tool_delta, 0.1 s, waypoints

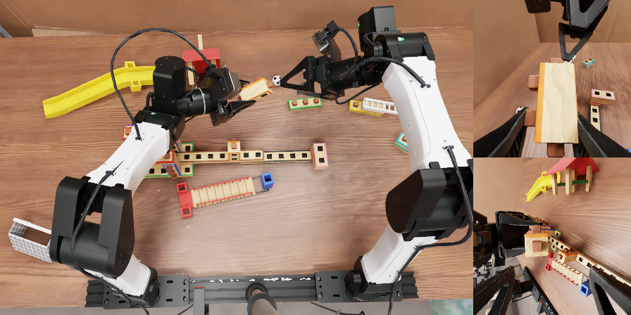R 119 617 384, -81 57 12, 58 77 27, 72. L 20 653 386, 91 26 32, 29 14 -95, 43. Camera 872, -1 94 34, 100 1 0

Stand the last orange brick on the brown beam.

R506470524515500504501 L506508491498503501457
